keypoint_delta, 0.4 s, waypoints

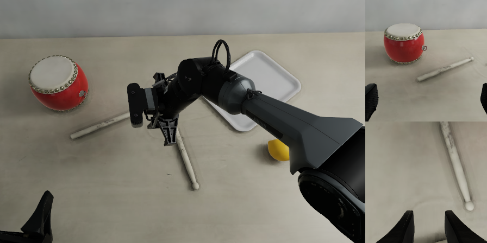R -73 532 294, -47 88 10, -16 -19 97, 32. L -281 443 92, 8 28 96, 100 -3 -7, 100. Camera 620, 0 88 47, 100 0 0

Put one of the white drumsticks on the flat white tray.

R439550549490494501468482481
